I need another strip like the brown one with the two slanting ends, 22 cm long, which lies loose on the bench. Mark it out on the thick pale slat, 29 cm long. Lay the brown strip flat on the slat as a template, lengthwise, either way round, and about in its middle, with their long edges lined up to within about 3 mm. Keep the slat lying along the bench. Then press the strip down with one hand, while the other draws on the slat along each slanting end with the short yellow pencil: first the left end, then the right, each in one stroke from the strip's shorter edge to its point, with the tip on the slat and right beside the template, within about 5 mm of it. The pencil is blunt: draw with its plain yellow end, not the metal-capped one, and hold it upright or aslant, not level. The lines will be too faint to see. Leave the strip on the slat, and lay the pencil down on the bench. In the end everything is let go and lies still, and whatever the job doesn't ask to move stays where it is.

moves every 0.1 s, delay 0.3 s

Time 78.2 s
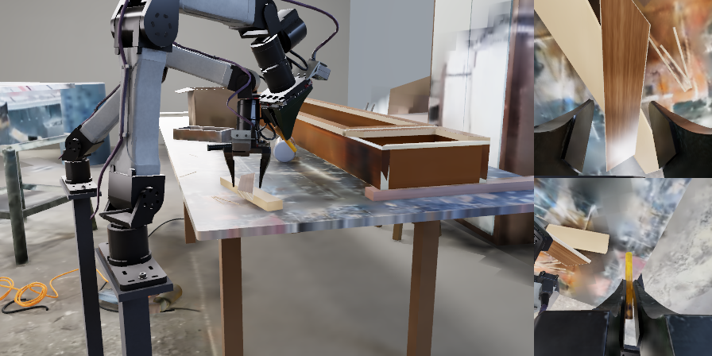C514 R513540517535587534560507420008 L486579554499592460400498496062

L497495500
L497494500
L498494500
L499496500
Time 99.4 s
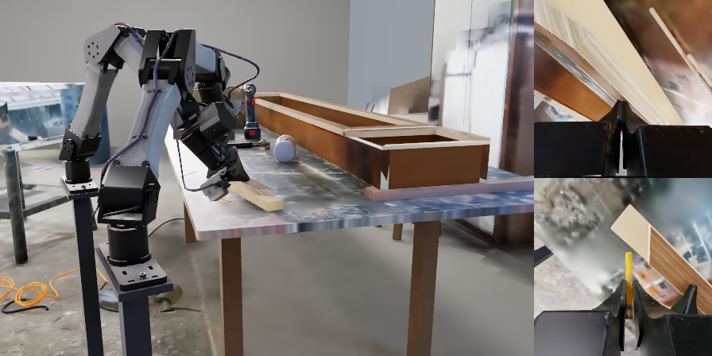C514 R470564577511590543593506463008 L488577558563574524423559523000

R507508493 L492515499500501506500
R507506494 L492515499499501506500
R507502497 L492515499499502506500
R505498500 L492515499499502506500
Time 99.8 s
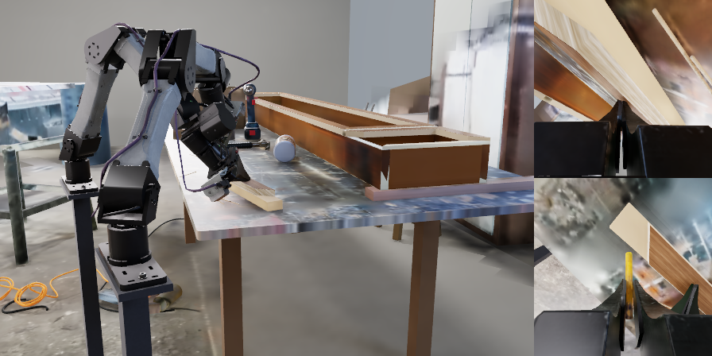C514 R470566575511591540593505463008 L489577558563573524423559523000

R503495502 L492514499499501506500
R501495503 L492514499499501506500
R501494503 L492514499499502506500
R501493503 L492514499499502506500
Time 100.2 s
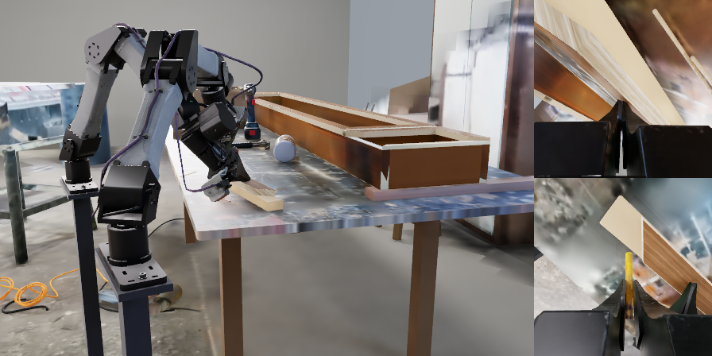C514 R472568574511591539592505462008 L489577558563573524423559523000

R500494502 L492514499499501506500
R500494501 L492514499499501506500
R500494500 L492514499499502506500
R500495500 L492514499499502506500
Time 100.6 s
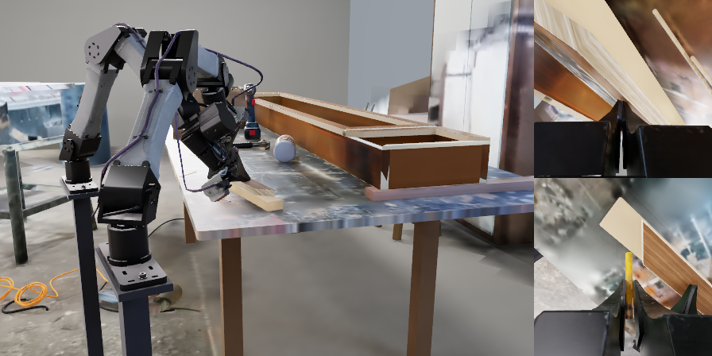C514 R472568575511591540592505462008 L489577558563573524423559523000

R500494500 L492514499499501506500
R500494500 L492514499499502506500
R500494500 L492514499499501506500
R500496500 L492514499499501506500
L492514499499502506500
L492514499499502506500
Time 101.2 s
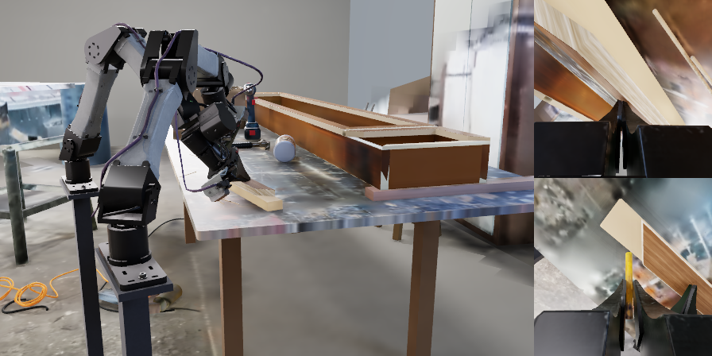C514 R472567575512591541592505462008 L489577558563573524423559523000

L492514499499502506500
L492514499499501506500
R502502498499500500493 L492514499499501506500
R505503496498501500493 L492514499499501506500
R507504494 L492514499499502506500
R510505492497502501493 L492514499499502506500
R509505493497502501493 L492514499499501506500
R507504494 L492514499499501506500
R503505495 L492514499499502506500
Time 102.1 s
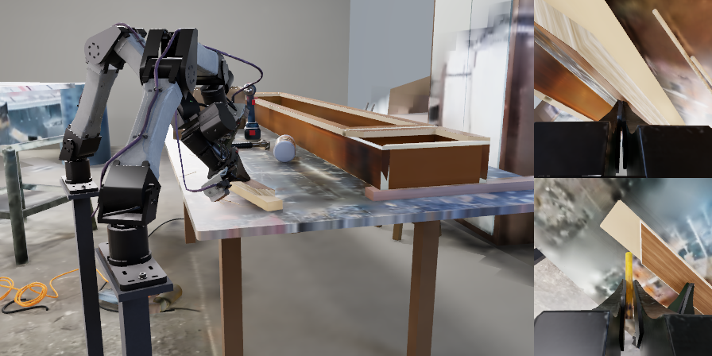C514 R473567574512591541592505461008 L489577558563573524423559523000

R501506495 L492514499499502506500
R501508495497500501493 L492514499499502506500
R501509495497500501493 L492514499499502506500
R501510495497500501493 L492514499499502506500
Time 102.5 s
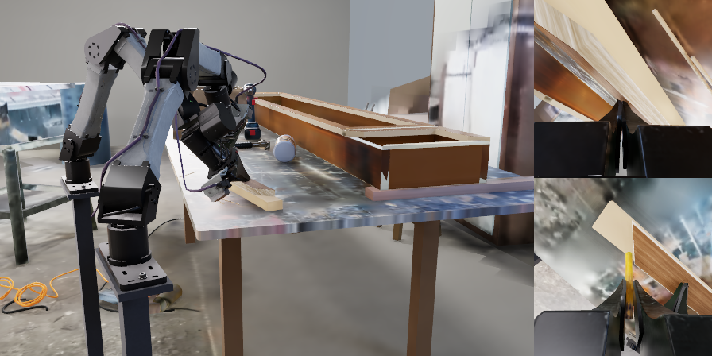C514 R474567574513591540591505460008 L489577558563573524423559523000

R501511495496500501493 L492514499499501506500
R501510496497500501493 L492514499499501506500
R501509496497500501493 L492514499499502506500
R501509496497500501493 L492514499499502506500
R501510496497500501493 L492514499499501506500
R501510496497500501493 L492514499499501506500
R501509496497500501493 L492514499499501506500
R501509496497500501493 L492514499499501506500
R501509497497500501493 L492514499499502506500
R500509497497500501493 L492514499499501506500
R499509497497500501493 L492514499499501506500
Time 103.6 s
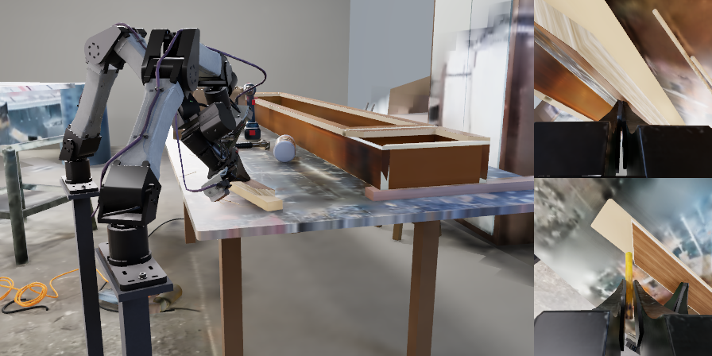C514 R474567573513591540591505460008 L489577558563573524423559523000

R499508497 L492514499499502506500
R499508497 L492514499499502506500
R499507498 L492514499499501506500
R500504499 L492514499499501506500
L492514499499501506500
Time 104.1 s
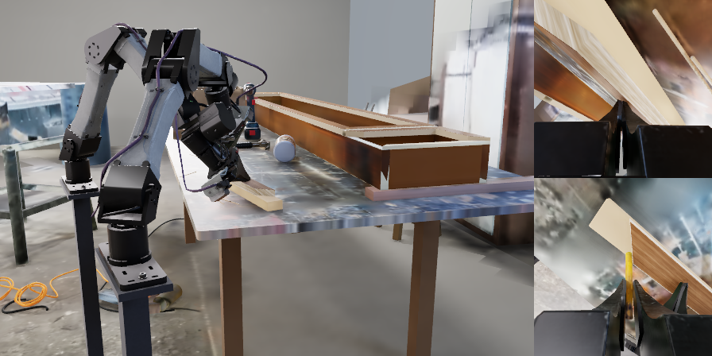C514 R474568573512591538591505459008 L489577558563573524423559523000

L492514499499502506500
R500500501 L492514499499502506500
R500501501 L492514499499501506500
R500501502 L492514499499501506500
R500501502 L492514499499502506500
R500501503 L492514499499501506500
R501502504 L492514499499501506500
R501502506501500500493 L492514499499501506500
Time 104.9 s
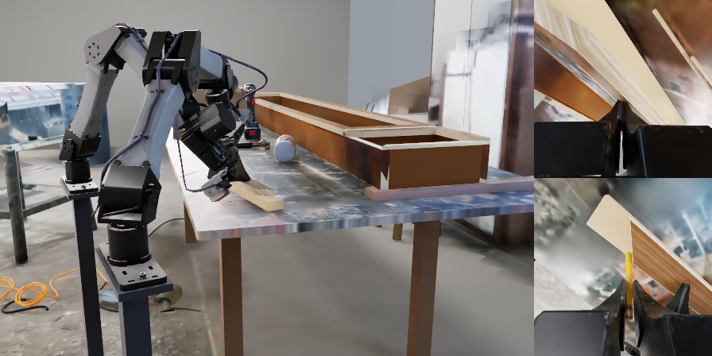C514 R474569573512592537591505459008 L489577558563573524423559523000

R502502507 L492514499499502506500
R502502507502500500493 L492514499499502506500
R502502508 L492514499499501506500
R502502508502500499493 L492514499499501506500
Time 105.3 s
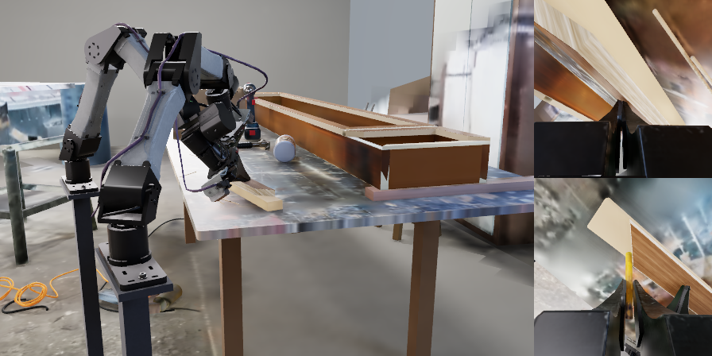C514 R475569574512592537591505459008 L489577558563573524423559523000

R502502510 L492514499499502506500
R502502509503500499493 L492514499499502506500
R502502509 L492514499499502506500
R502502509503500499493 L492514499499501506500
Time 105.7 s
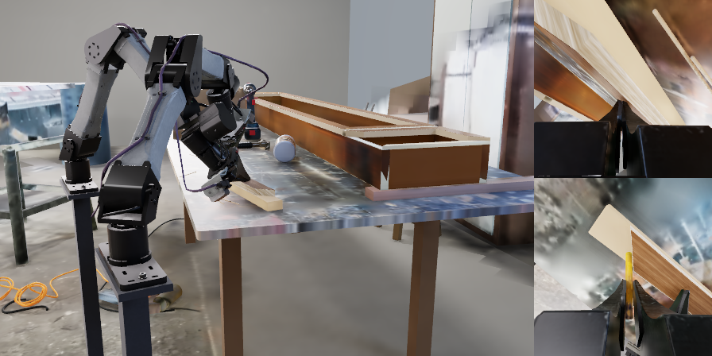C514 R475569576512591539591505459008 L489577558563573524423559523000

R503502512503500499493 L492514499499501506500
R504502513504500499493 L492514499499501506500
R504502512504500499493 L492514499499501506500
R503502511503500499493 L492514499499502506500
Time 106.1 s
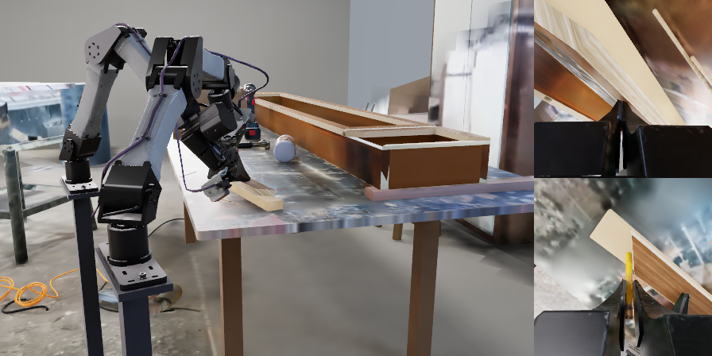C514 R476569577513591540591505459008 L489577558563573524423559523000

R504502513504500499493 L492514499499502506500
R504502513504500499493 L492514499499501506500
R503502512504500499493 L492514499499501506500
R503501513504500499493 L492514499499502506500
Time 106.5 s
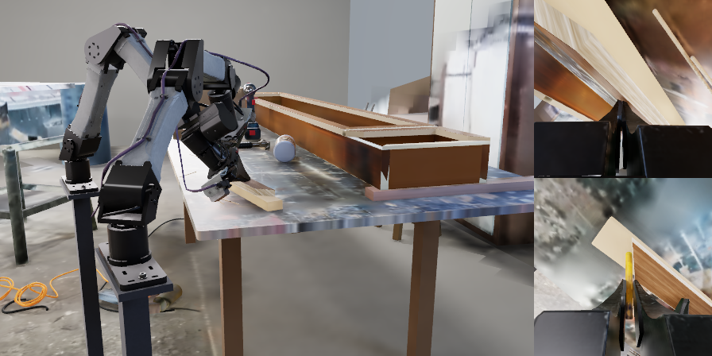C514 R476569579513590541591505459008 L489577558563573524423559523000

R504502513504500499493 L492514499499502506500
R503502511504500499493 L492514499499501506500
R502501508503500499493 L492514499499501506500
R502501508 L492514499499502506500
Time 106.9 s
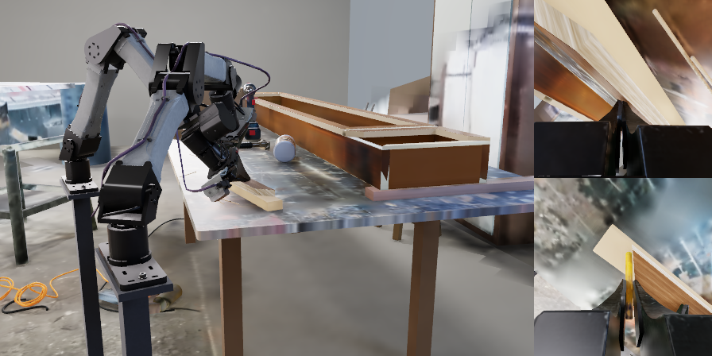C514 R477570581513590542591506459008 L489577558563573524423559523000

R502501508 L492514499499501506500
R502501508 L492514499499501506500
R501501507 L492514499499502506500
R501501506 L492514499499501506500
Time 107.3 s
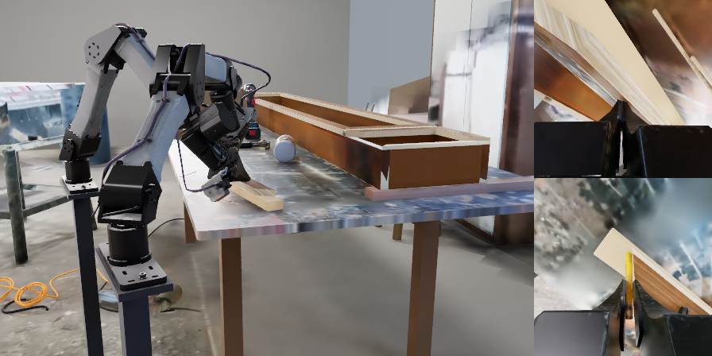C514 R477570581513590543591506459008 L489577558563573524423559523000

R501501506 L492514499499501506500
R501501505 L492514499499502506500
R501501503 L492514499499502506500
L492514499499501506500
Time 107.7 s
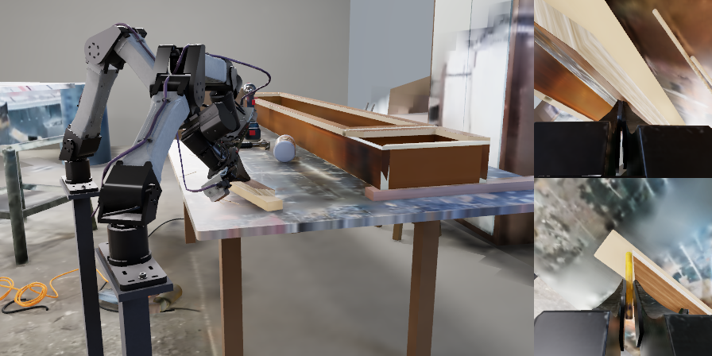C514 R477570582514589544591506459008 L489577558563573524423559523000

L492514499499501506500
L492514499499501506500
L492514499499502506500
R499501498 L492514499499502506500
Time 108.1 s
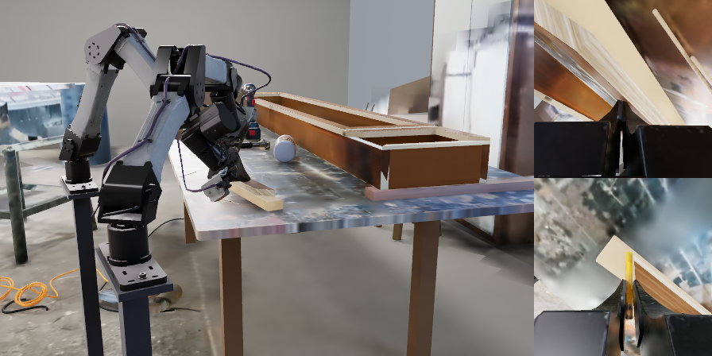C514 R478570583514588545591506459008 L489577558563573524423559523000

R499501498 L492514499499501506500
R499501498 L492514499499501506500
R499501498 L492514499499501506500
R499501498 L492514499499501506500
R499501498 L492514499499502506500
R499498498 L492514499499502506500
R498495497 L492514499499501506500
R497488496501499500493 L492514499499501506500
R495482495 L492514499499502506500
R495472494503499499493 L492514499499502506500
R494461494505499499493 L492514499499502506500
R495448493508499498493 L492514499499501506500
R496434494510500498493 L492514499499502506500
R499423491513504502493 L492514499499501506500
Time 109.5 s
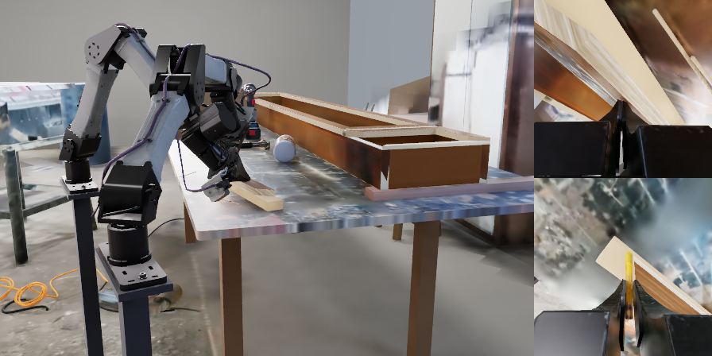C514 R477570582514588545591506459008 L489577558563573524423559523000

R501416486514508507493 L492514499499502506500
R512425474511517513493 L492514499499502506500
R524439463507524519493 L492514499499502506500
R529456454503530522493 L492514499499501506500
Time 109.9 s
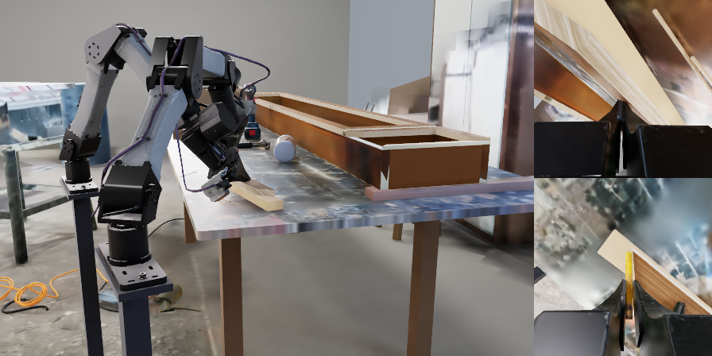C514 R477561581515586549590509458008 L489577558563573524423559523000

R525466450500532523493 L492514499499501506500
R515469449500532523493 L492514499499502506500
R507466451500532521493 L492514499499502506500
R503465451500532520493 L492514499499501506500
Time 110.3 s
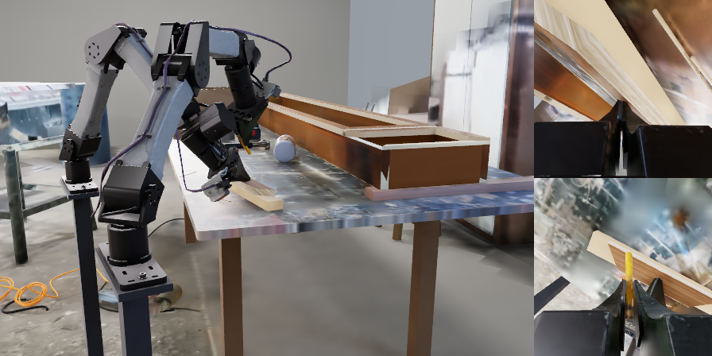C514 R492554569516588545568523430008 L489577558563573524423559523000

R502466452500533518493 L492514499499502506500
R499470450498534518493 L492514499499501506500
R497473450496534518493 L492514499499502506500
R493476451495534518493 L492514499499501506500
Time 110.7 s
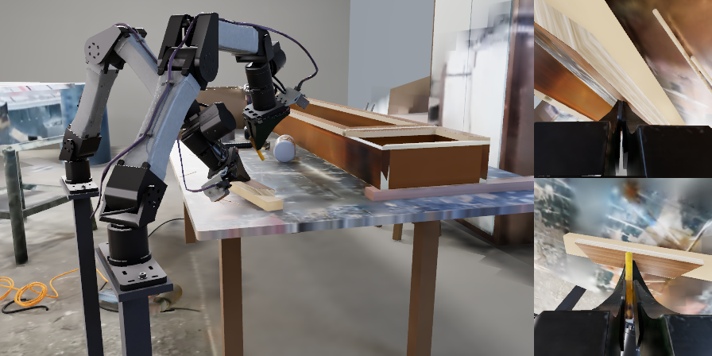C514 R498553555515592535536528411008 L489577558563573524423559523000

R490479451494533518493 L492514499499501506500
R487480453494530517493 L492514499499501506500
R486479458495526515493 L492514499499502506500
R486477467498519512493 L492514499499502506500
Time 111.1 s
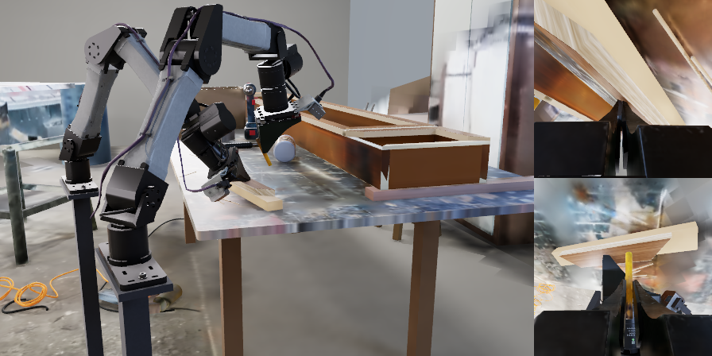C514 R501555543512596524505523403008 L489577558563573524423559523000

R485476475499513509493 L492514499499501506500
R485473484501508506493 L492514499499501506500
R485471489502504504493 L492514499499502506500
R486471491503502503493 L492514499499501506500
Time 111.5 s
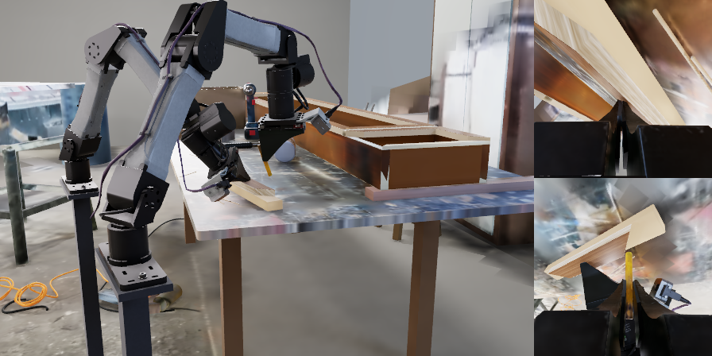C514 R501557533505599514481515403008 L489577558563573524423559523000

R486471491503502503493 L492514499499501506500
R486471491503502503493 L492514499499502506500
R486471491503501503493 L492514499499501506500
R488473492503501502493 L492514499499501506500
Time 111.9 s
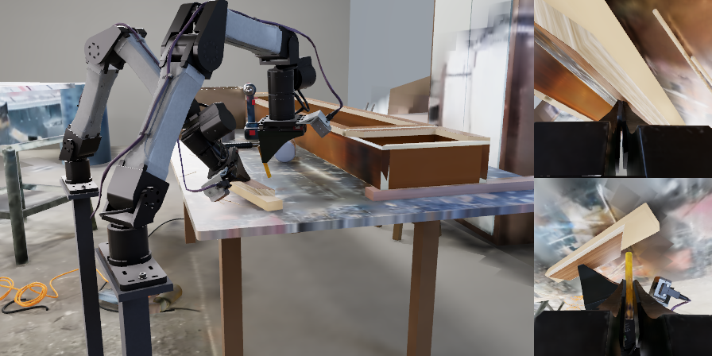C514 R500557533504599514478514403008 L489577558563573524423559523000

R491481494 L492514499499501506500
R495491496 L492514499499502506500
R499499499 L492514499499502506500
L492514499499501506500
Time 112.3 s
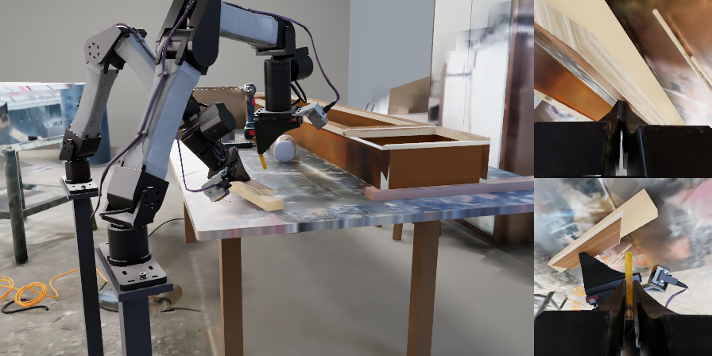C514 R497550531504599517477517404008 L489577558563573524423559523000

R502501501 L492514499499502506500
R502501502 L492514499499502506500
R502501502 L492514499499502506500
R502501502 L492514499499501506500
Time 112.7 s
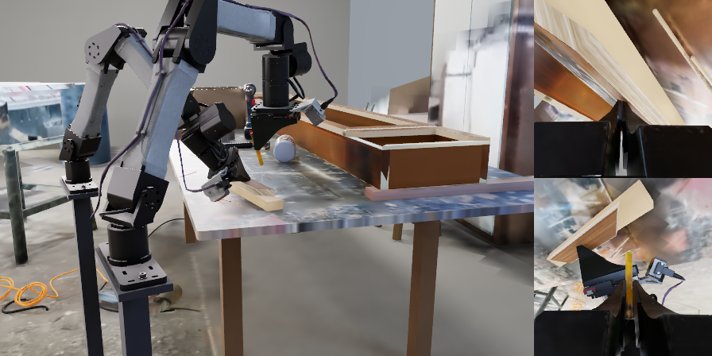C514 R497550530502599516477516404008 L489577558563573524423559523000

R502501502 L492514499499501506500
R502501502 L492514499499502506500
R502501502 L492514499499502506500
R502502502 L492514499499501506500
R502502501 L492514499499501506500
R501502501 L492514499499501506500
R501502501 L492514499499502506500
R501507502499500501493 L492514499499502506500
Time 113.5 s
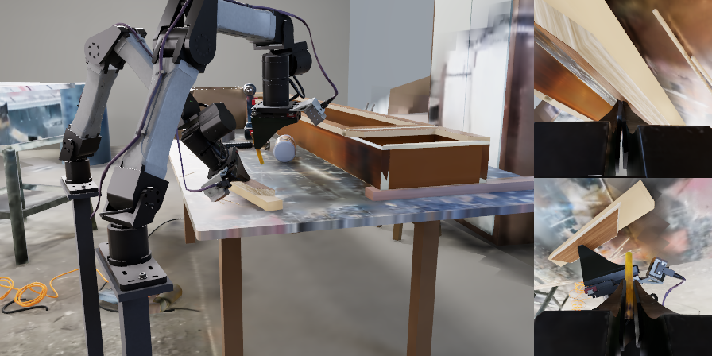C514 R497549530502599516477517404008 L489577558563573524423559523000

R501511502498500502493 L492514499499501506500
R501518503496500503493 L492514499499501506500
R501523503495499504493 L492514499499502506500
R501526502494499504493 L492514499499502506500
R499526502494499504493 L492514499499502506500
R499524502495499504493 L492514499499501506500
R499522503496499504493 L492514499499501506500
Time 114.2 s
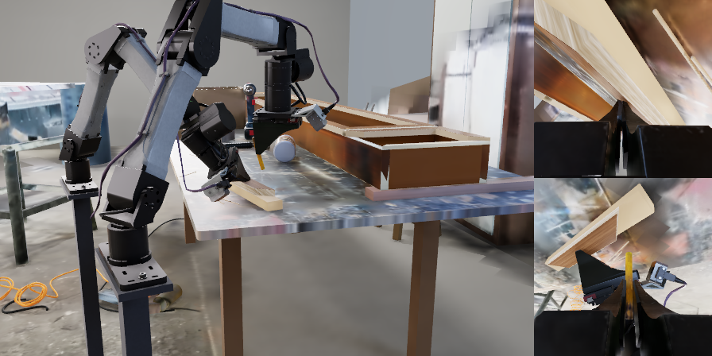C514 R497554531500599513476512404008 L489577558563573524423559523000

R498519505496499503493 L492514499499501506500
R498517506497498502493 L492514499499502506500
R496515507498498502493 L492514499499502506500
R495513507498497502493 L492514499499501506500
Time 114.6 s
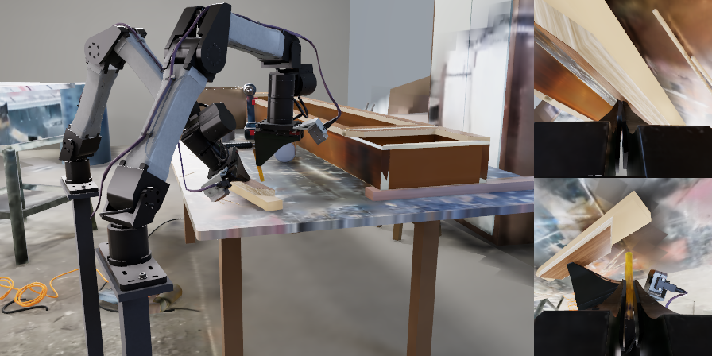C514 R498561531496600508476507403008 L489577558563573525423559523000

R495513508498497501493 L492514499499501506500
R494512510498497501493 L492514499499502506500
R492512509498496501493 L492514499499502506500
R492510508498497501493 L492514499499501506500
